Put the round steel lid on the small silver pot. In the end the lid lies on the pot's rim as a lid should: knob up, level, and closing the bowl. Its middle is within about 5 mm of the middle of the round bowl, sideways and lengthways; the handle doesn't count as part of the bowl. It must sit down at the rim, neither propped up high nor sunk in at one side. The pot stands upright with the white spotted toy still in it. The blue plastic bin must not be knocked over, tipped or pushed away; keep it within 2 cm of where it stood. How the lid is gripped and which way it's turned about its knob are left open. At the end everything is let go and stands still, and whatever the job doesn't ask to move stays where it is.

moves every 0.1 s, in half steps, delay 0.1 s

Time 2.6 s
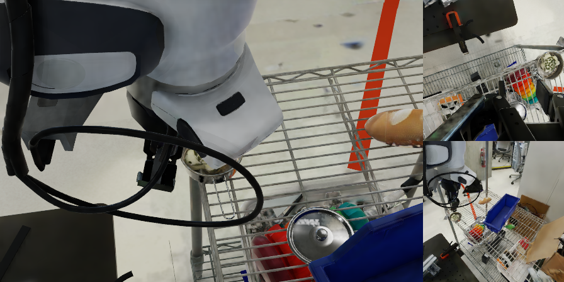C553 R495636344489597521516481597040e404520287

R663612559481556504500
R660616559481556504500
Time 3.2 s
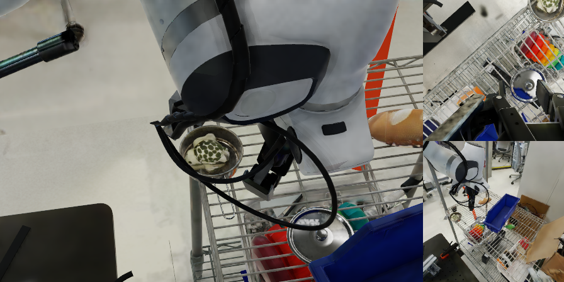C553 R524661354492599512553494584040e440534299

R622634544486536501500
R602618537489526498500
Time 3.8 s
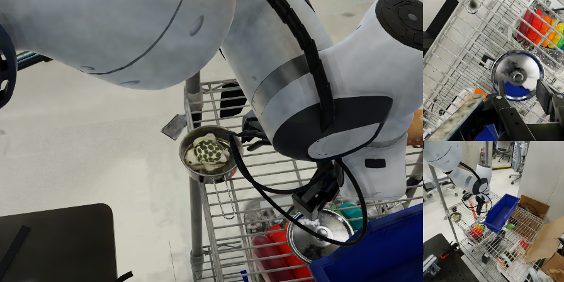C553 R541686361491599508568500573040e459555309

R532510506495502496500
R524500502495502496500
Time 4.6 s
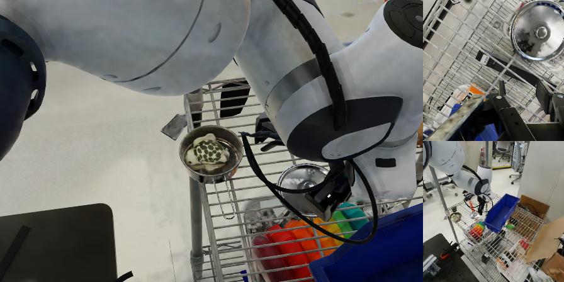C553 R546688362494600507569499572040e461559311

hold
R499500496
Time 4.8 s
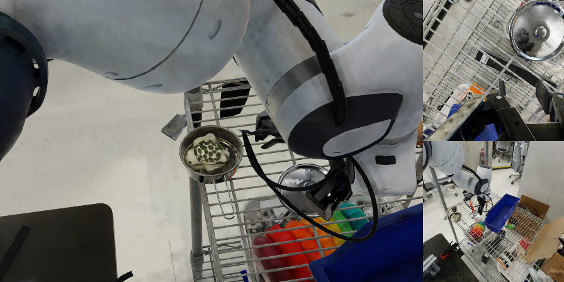C553 R546689362494600506569500572040e461559311

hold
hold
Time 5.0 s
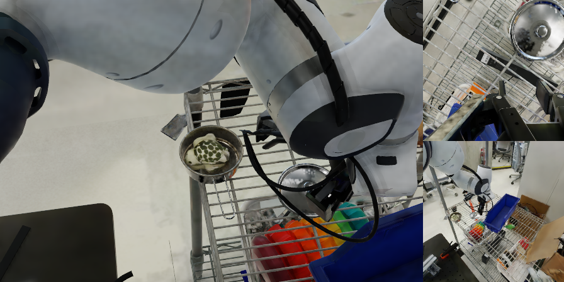C553 R546689362493600506569500572040e461559311

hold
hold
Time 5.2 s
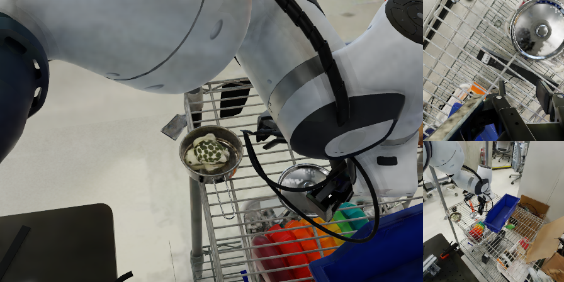C553 R546689362493600506569501572040e461559311

R496504511503494500500
R494508522503488500500
R488520548503476500500
R483530572503464500500
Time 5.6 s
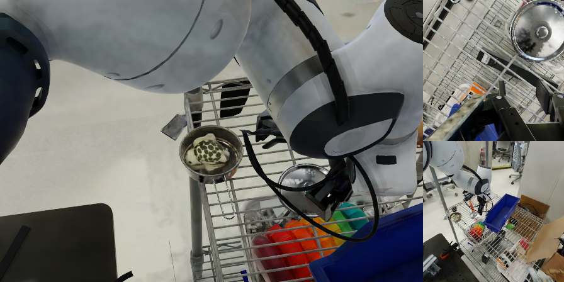C553 R545689363493600505568501573040e461560312

R481540586503454500500
R482548590503448500500
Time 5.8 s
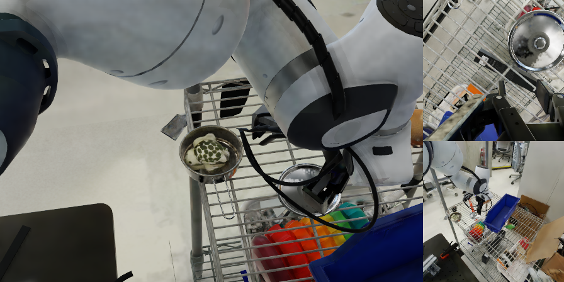C553 R544691367493600505562501578040e461562313

R489552575503448500500
R495552558503450500500
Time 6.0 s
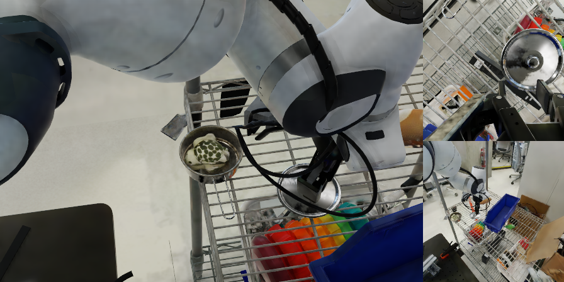C553 R542694374492600504553501585040e462565316

R503548538503460500500
R506544525503470500500
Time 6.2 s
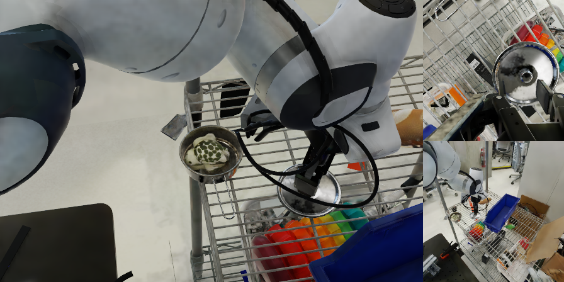C553 R540697377492600503545501589040e463568318

R507536517503480500500
R505530514503486500500
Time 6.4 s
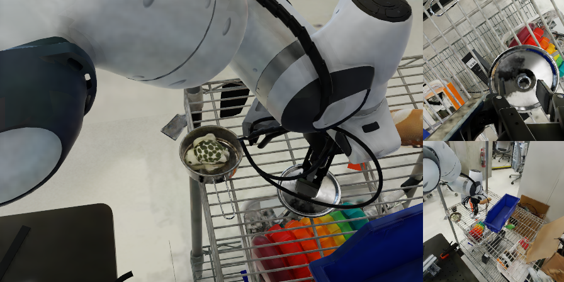C553 R541701379491600502538502592040e464572319

R504522512503490500500
R503518510504492499500
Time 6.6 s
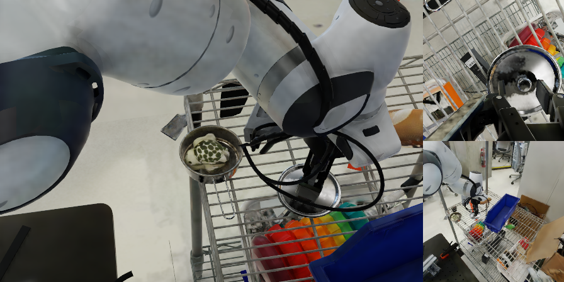C553 R541703379491600501536502593040e464574320

R503514510504492499500
R502512509504494499500
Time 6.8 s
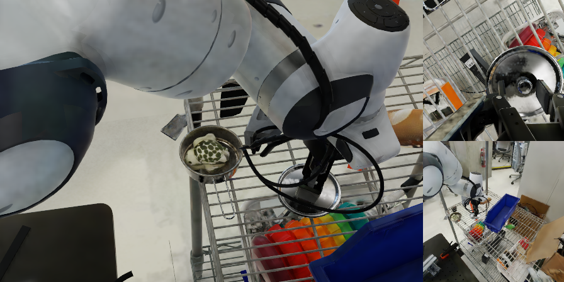C553 R541705379491600501535502594040e465576320

R503508510504494499500
R504504509504494499500
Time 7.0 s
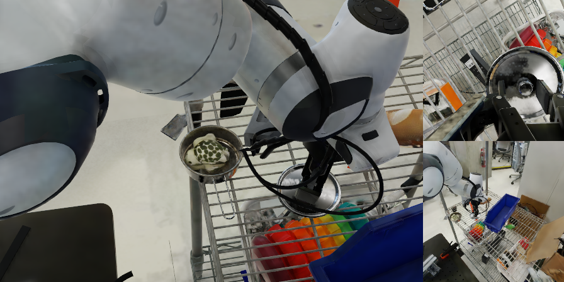C553 R541706379491600501535502594040e465576320

R504502509504494499500
R503500510504494499500
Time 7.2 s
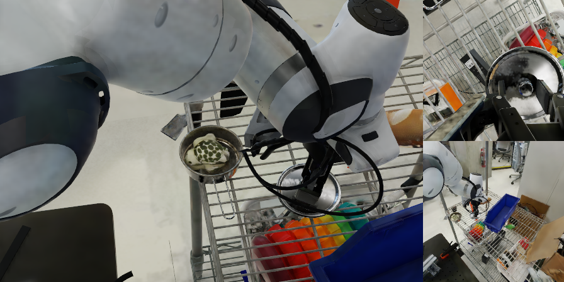C553 R541706379491600501535502594040e465576320

R502500509504494499500
R502500509504496499500
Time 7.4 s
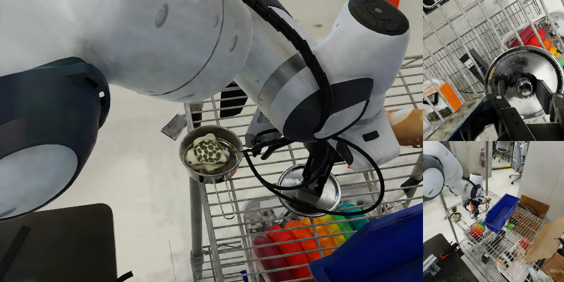C553 R541706380491600501534502594040e465577320

R500500507
R502502506
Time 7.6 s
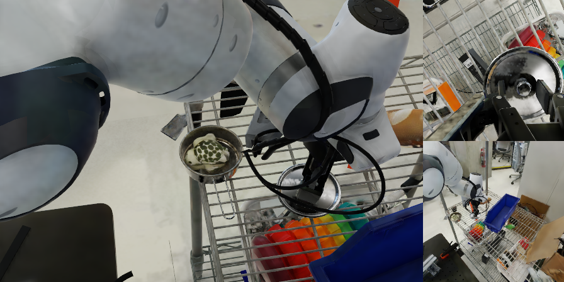C553 R541706380491600502533502594040e465577320

R502502503
hold
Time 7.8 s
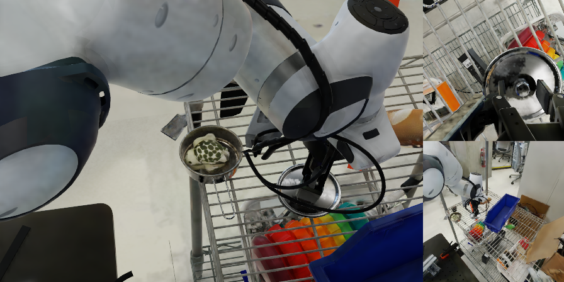C553 R541706380491600502532501595040e465577320

hold
hold
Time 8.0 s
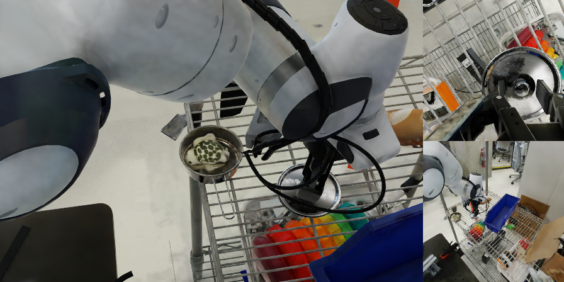C553 R541706380492600502532501595040e465577320

hold
hold
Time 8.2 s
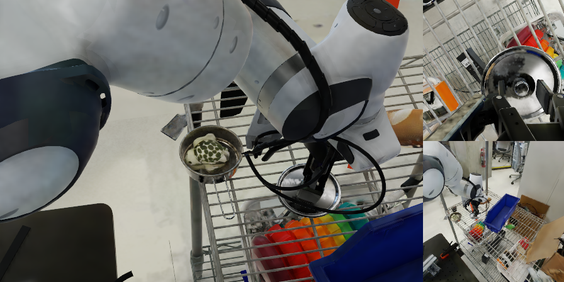C553 R541706380492600502532500595040e465577320

hold
hold
